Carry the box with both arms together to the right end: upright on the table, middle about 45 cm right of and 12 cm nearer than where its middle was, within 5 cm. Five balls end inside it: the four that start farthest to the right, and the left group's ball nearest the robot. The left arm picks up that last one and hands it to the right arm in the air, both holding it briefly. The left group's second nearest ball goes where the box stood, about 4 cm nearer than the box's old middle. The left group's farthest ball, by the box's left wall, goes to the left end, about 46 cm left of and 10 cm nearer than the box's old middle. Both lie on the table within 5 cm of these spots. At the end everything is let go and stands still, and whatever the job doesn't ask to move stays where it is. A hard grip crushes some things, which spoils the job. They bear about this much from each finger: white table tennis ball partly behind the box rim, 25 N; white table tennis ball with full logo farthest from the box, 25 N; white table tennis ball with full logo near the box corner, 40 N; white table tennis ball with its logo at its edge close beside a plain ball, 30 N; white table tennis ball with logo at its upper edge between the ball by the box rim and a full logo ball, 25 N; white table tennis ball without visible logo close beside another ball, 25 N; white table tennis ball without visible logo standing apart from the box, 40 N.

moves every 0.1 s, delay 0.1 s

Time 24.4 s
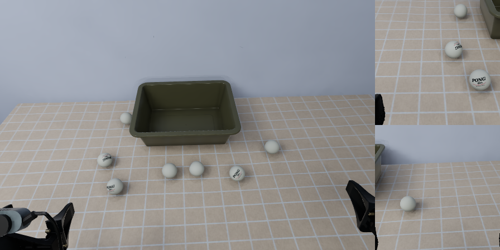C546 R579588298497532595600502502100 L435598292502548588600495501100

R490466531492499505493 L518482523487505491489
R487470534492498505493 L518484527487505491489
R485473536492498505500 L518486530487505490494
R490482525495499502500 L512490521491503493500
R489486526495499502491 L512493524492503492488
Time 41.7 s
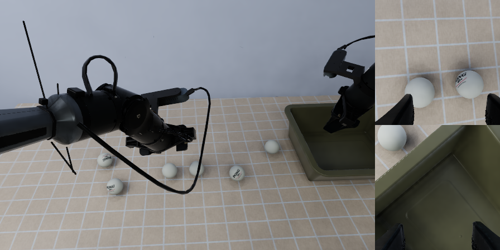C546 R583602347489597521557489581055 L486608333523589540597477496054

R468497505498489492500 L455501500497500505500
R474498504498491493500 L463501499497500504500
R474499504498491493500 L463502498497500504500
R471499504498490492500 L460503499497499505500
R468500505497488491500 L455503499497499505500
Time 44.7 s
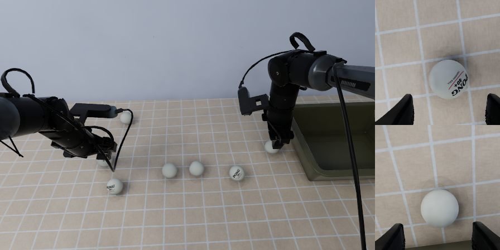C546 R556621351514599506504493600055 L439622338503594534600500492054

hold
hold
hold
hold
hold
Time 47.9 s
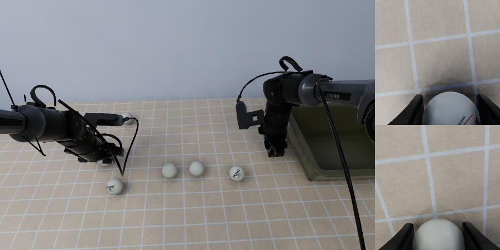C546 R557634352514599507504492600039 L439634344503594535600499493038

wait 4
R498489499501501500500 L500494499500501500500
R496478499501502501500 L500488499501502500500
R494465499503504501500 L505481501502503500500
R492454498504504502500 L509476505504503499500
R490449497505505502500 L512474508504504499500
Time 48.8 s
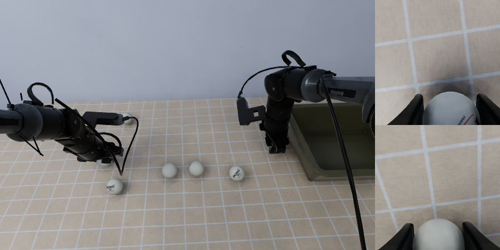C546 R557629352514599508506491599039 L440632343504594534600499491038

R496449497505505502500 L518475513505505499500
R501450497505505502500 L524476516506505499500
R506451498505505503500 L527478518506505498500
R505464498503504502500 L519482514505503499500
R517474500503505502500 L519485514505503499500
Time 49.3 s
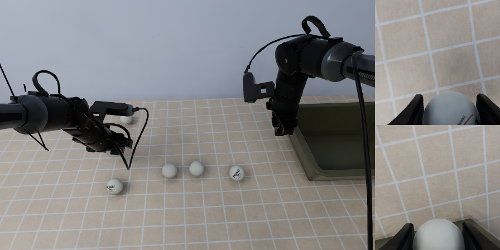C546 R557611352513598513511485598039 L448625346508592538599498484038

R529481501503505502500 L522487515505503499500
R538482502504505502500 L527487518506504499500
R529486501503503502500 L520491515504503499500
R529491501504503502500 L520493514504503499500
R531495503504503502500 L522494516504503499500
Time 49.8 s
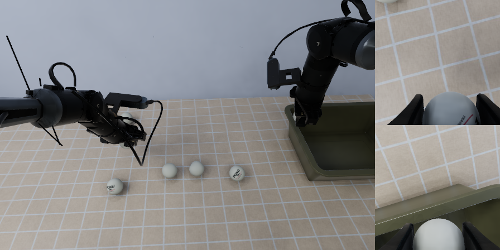C546 R570605353512598515519483597039 L457622351511590541598498479038

R538496505505504502500 L528493518505504499500
R529495504505503502500 L522493515505503499500
R530495504505502502500 L521494515505503499500
R532495505506502502500 L523494517505504499500
R539495506506503502500 L528493520506504499500
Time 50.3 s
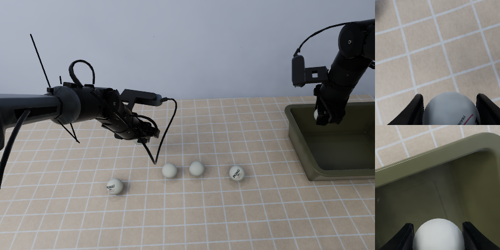C546 R583605354511598518524480595039 L466622354513589543597498474038

R530495505505503501500 L522493518506503499500
R530494505505503501500 L522494517506503498500
R532495505505503502500 L524495518506504498500
R539495507506504502500 L529495520507504498500
R530495506505503501500 L523494517506503498500
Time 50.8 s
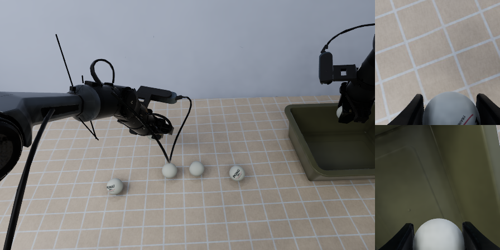C546 R600604355510597522530476592039 L476623359517588545595498468038

R530498508505503501500 L523495517506503498500
R532500508505503502500 L524496519506504498500
R539502509506504502500 L529498521507504498500
R530500508505503501500 L523497517506504498500
R526509508505503501500 L521499516506503498500
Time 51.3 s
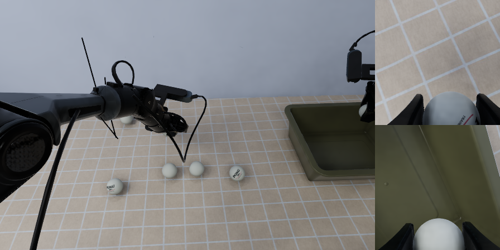C546 R614605357510596526536473589039 L486625363521586548593498463038

R524518508506503501500 L521501516507504499500
R528526509506504501500 L524503518507504498500
R520521506504503501500 L519500514506503498500
R511526504504503501500 L514501513506503499500
R504528503504503502500 L511502512505503499500
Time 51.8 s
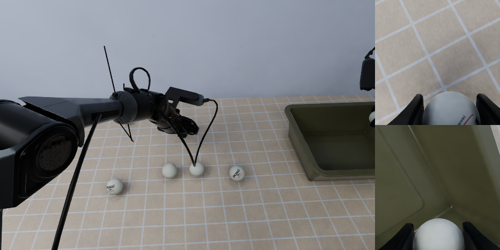C546 R623613359510595530539469586039 L492628366523584549592498460038

R502531504505503502500 L510503512506503498500
R503526504504503501500 L509501511505502498500
R502521503504502501500 L508500509505502498500
R501516503503502501500 L506499508504501498500
R500514502503502501500 L506498508504501498500
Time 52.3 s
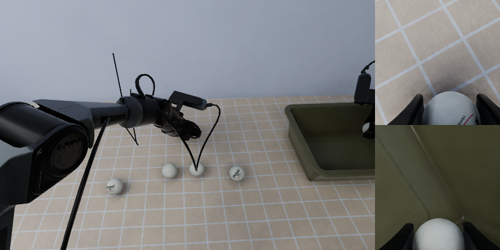C546 R624625359509594533543466584039 L494633368525583551590499457038

R499512502503502500500 L505498507504501498500
R499508502 L504497507504501498500
R500507502 L504497507504501499500
R499507502502502501500 L503499506503501499500
R499508502 L502501505503500499500
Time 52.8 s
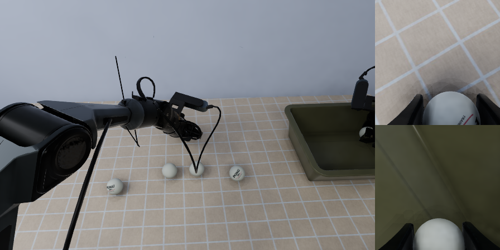C546 R624629359510593535544465583039 L495634369526582552590499456038

R498509501 L502502505503501499500
R499506501501501501519 L501502504503500499519
R499502501501501500519 L501502503502501499519
R499500501501501500511 L500501502501500499511
L500498503
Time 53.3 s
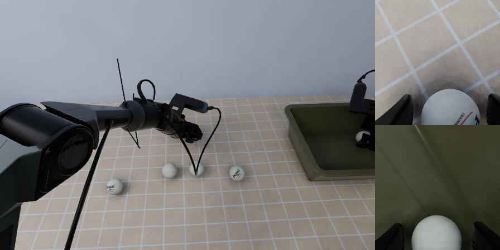C546 R624631359509593535545465582056 L496635369527581552589499455056

L500497504
L500497503
L499497503
L499498503
L499499502
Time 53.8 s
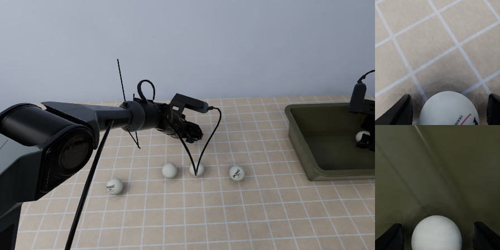C546 R624631359509593535545465582057 L496634370528580553589499455056

hold
hold
hold
R498488498501500501500 L499496498
R497477495500501502500 L498493496500498500500
R492466490500501504500 L496488494
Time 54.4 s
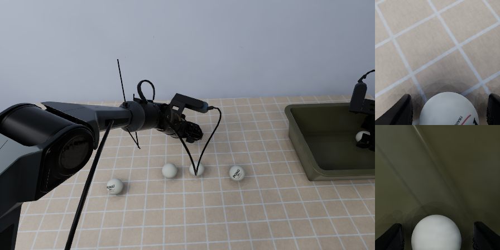C546 R624630359509593536546464581057 L496634369528580553589499455056

R487461486499502505500 L495484493501497500500
R485458485499502506500 L495482493
R489471488499502505500 L497487494
R482477487499502505500 L495486494500498500500
R474478486499502505500 L492484492500497500500
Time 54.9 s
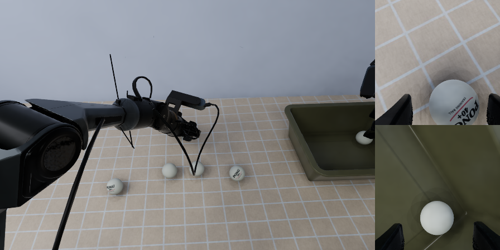C546 R620615355505593536550466580057 L493629367526580555591499458056

R467475484498502506500 L490481491500496501500
R472481487498501505500 L491485492
R469486487498501505500 L488487493499497501500
R464489486498502505500 L484487493499497500500
R459489484498502506500 L481486493499496500500
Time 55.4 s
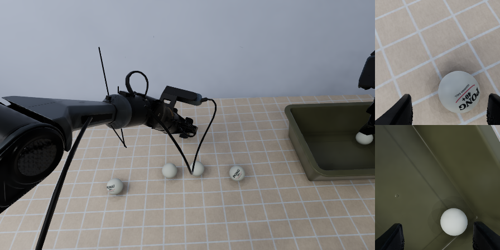C546 R608607350501594535554469578057 L490624364523579556592500462056

R466491487498502505500 L483488496499497500500
R466494487498502505500 L482490498499496501500
R463497487498502505500 L480491498499496501500
R458497486498502505500 L476491498499496501500
R466498489499501504500 L480492499499497501500
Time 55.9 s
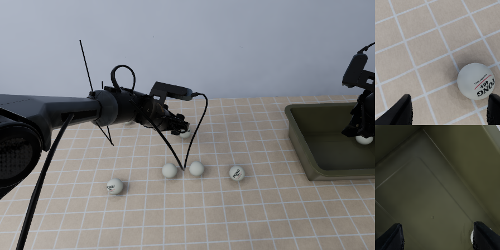C546 R593604345496594534558474577057 L483620364521579557594499467056

R467498489499501504500 L480493500500497501500
R464499489499502504500 L479494501499497501500
R460499489499502505500 L476495502499496500500
R467499492500502504500 L480495502500497500500
R468499492500502504500 L480497502500497500500
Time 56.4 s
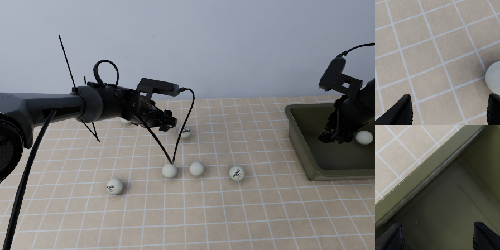C546 R579604341492594533561479576057 L476618365518579558596500471056

R464499492500502504500 L479497503500497500500
R460499491500502504500 L476496505500496500500
R468499493501501503500 L481496504500497500500
R468499492501501503500 L481496504500497500500
R466499492501502503500 L480497505500496500500
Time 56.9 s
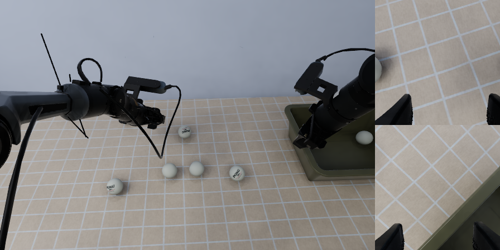C546 R563604337487594533564483575057 L467617367515580559597499475056

R460498490500502504500 L477498506500496500500
R469498492500502503500 L481498504500497500500
R468498493500502503500 L481498505500497500500
R465499492500502503500 L480499506500497500500
R460499491501502504500 L478500507500496500500
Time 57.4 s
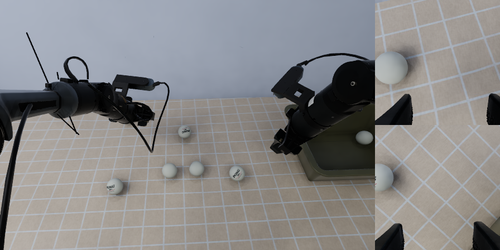C546 R550604333483593532567487573057 L460617369513579559598499479056

R468499493501501503500 L482500506500497501500
R468501494501501503500 L483501507500497500500
R465503494500501503500 L482502509500497500500
R460504494500502504500 L480502512500496500500
R468504496500502503500 L484501510
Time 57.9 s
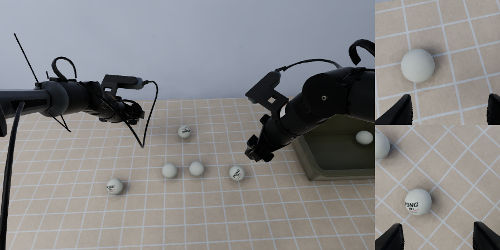C546 R533604328478592532570491571057 L451619371510580560599500484056

R467506499501502503500 L487501510
R464509500501502503500 L489503510500498500500
R459511500501502504500 L489504511500498500500
R467509501501501503500 L492503508
R470513504501501503500 L495503507500498500500
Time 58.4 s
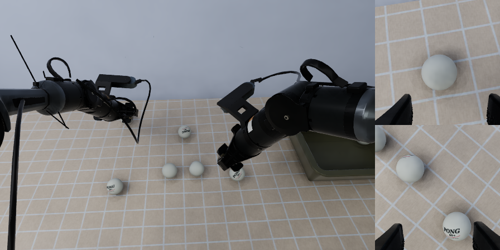C546 R519608326475591533572495569057 L447621374508580560599500487056

R472516506501501503500 L497502507
R474518508501501503500 L498502507
R477516507501501503500 L498501507501498500500
R481513506 L498500507
R486511507 L498498506
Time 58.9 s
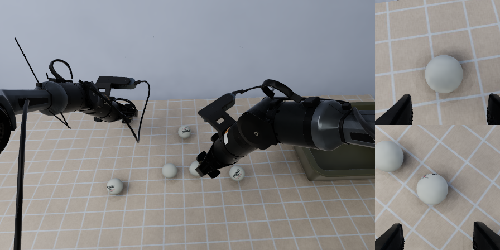C546 R510615327472590533575499567057 L446623375507580559599499489056

R490510507501499501500 L499497505
R492509507 L500496505
R493508507501499502500 L500496505
R493507506 L499496504
R493507506 L500497503
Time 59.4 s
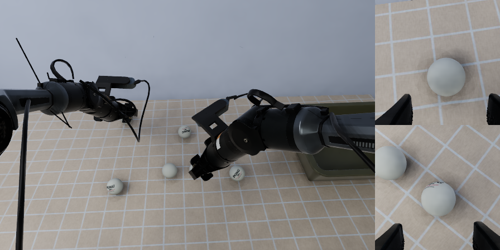C546 R508619328471590533575500567057 L446622376507580560599499490056

R494508506501500501500 L500499502
R496506505
R496503504
R497501503
R497501502
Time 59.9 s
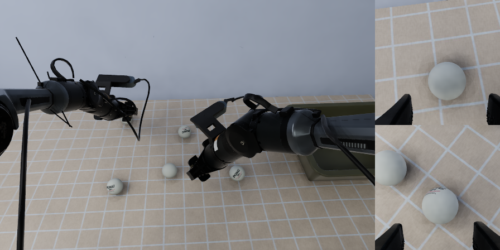C546 R507621329470589534575500567057 L446622376506579560600499490056

R498501502
R498501502
R498500502
R498499501
R499499501
hold
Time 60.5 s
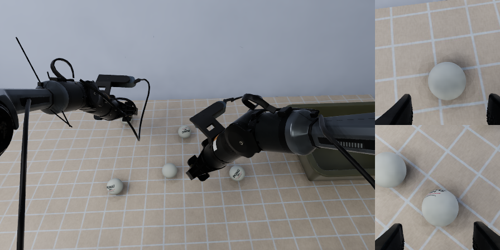C546 R506621330470589534575500566057 L446622376506579560600499490056

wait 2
R497508504 L500508505
R495517508 L500516511
R495515507 L500514509
R495515507 L501514509
R495513507 L501512510
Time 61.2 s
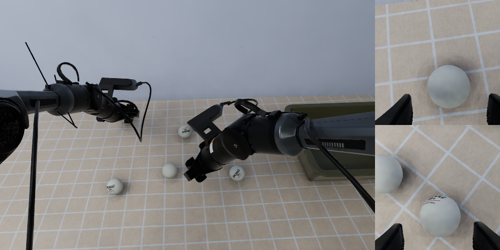C546 R505626332470589534575500566057 L446627379506580560600500490056

R495514507 L502512512
R496513506 L502511510
R497510505 L501508508
R497508504 L501506507
R498507504 L501505506
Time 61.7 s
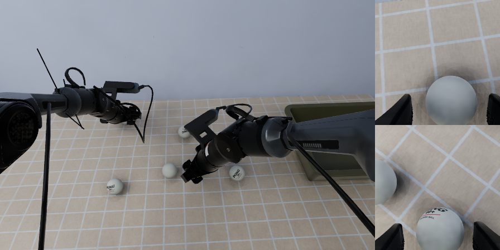C546 R503631334470589534575500566057 L446631382506580560600500490056

R498507504 L502505506
R498507504 L502506506
R498506503 L501505506
R499503502501499500495 L501502504501500500495
R500501501500499500495 L501500502501500500495
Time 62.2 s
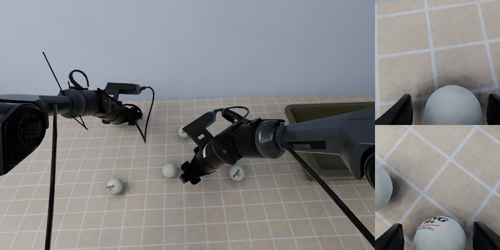C546 R502634335470589534575500566056 L446634384506580560600500490055

R500500501500499500492 L501499501501500500492
R501500500500500500492 L500499501501500500492
R502500500500500499492 L500499500501500500492
R502500500500500499492 L500499500500501500492
R501500500500500500492 L500500499500501500492
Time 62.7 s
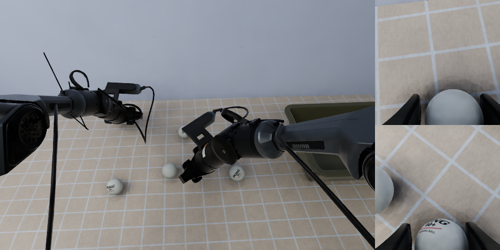C546 R502634335470589534574500567041 L446634385506579561600500490040

R501500500500500500492 L500500499500501500492
R501500500500500499492 L501500499500500500492
R501500500500500500495 L500500499499500500495
R501500500500500500495 L500501499499499500495
R501500500500500500506 L499501499500500500506
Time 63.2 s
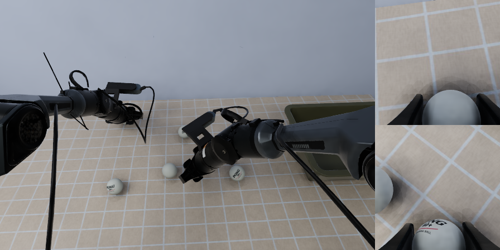C546 R502634335470589534574500567039 L447634385506579561599500490038

hold
hold
hold
hold
R503490497500501499500 L500496495499498500500
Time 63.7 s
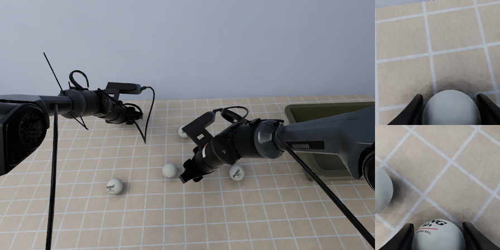C546 R502634335470589534574500567039 L447634385506579561599500489038

R505479495500502499500 L499492492
R511467493499504498500 L496487488499496499500
R515460492499504497500 L495483486499496500500
R518458492499504497500 L493483484498496499500
R514471494500503498500 L494488489498497500500
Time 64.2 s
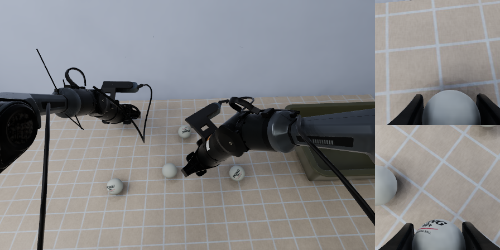C546 R505622333473590535577499564039 L445629381504580561600499494038

R519474498500503498500 L490490488498497500500
R525473501500504497500 L484489486498496500500
R533470501499504496500 L479488483498495500500
R526477500499503497500 L482490488498496500500
R529481502500503497500 L480492488498495500500
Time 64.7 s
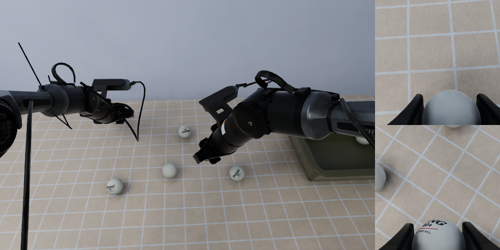C546 R514611334477590536581497559039 L440625376502581559600499499038

R533483504500503497500 L478493487498495500500
R540482506499504497500 L473493486498494500500
R531486504499502497500 L478494489498496500500
R532490504499502498500 L478495490498496500500
R534493506499503498500 L477496489498496500500
